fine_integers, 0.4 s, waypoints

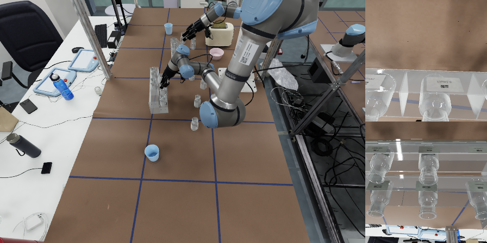R 400 -190 234, 79 6 -61, -8 100 0, 55. L 547 159 89, 50 5 -86, -10 99 0, 39. Camera 367 1110 1000, 2 -58 -82, -100 -3 -1
40007,-19036,23356,-927,22290,432,5524,54671,15899,8887,-1370,26127,322,3926

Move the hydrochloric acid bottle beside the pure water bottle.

40021,-19038,23383,-941,22295,419,5522,54350,15897,15861,-1373,26124,324,16
